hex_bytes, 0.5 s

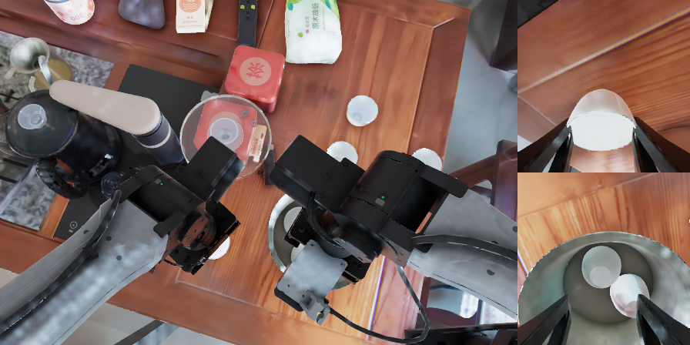R 91 516 12, -10 98 -17, -84 1 54, 57. L -73 583 27, 13 98 -12, 67 1 74, 53. Camera 630, 1 97 24, 100 -1 0

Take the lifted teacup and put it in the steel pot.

8337EF7345049ECB026BE7CD80F6B76707577D3851
